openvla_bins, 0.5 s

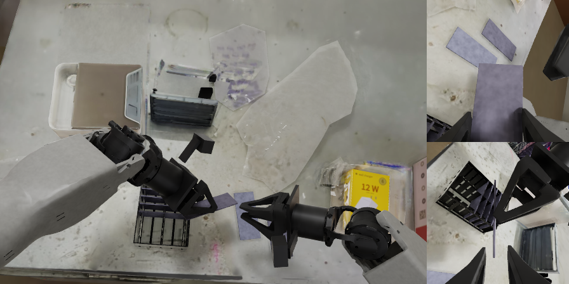R 63 129 704, -90 -8 42, -10 -91 -39, 21. L -16 117 735, 65 49 58, 47 33 -82, 47. Camera 840, 13 -39 -91

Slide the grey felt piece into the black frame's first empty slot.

109 130 135 129 126 125 60 128 128 128 128 127 127 3
